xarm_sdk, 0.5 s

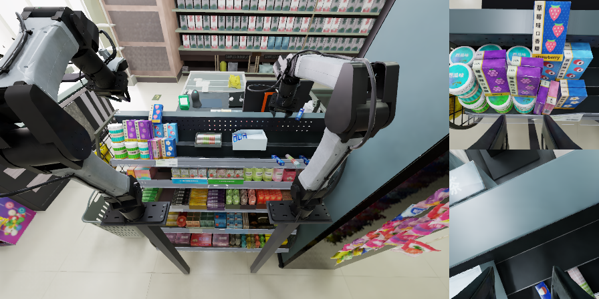R 348 -264 173, 32 -14 -94, -42 -91 -1, 42. L 276 323 288, 47 1 -88, 0 -100 -1, 26. Camera -246 -11 559, 71 -2 -71, -2 -100 1
right.set_servo_cartesian([348.5, -263.6, 172.6, -179.4, -20.5, -24.9])
right.set_gripper_position(359)
left.set_servo_cartesian([275.9, 323.4, 287.8, -179.5, -28.2, -0.1])
left.set_gripper_position(228)

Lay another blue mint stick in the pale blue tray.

right.set_servo_cartesian([366.3, -360.4, 218.4, -180.5, -25.0, -32.8])
right.set_gripper_position(371)
left.set_servo_cartesian([275.7, 323.3, 287.6, -179.5, -28.1, -0.2])
left.set_gripper_position(221)
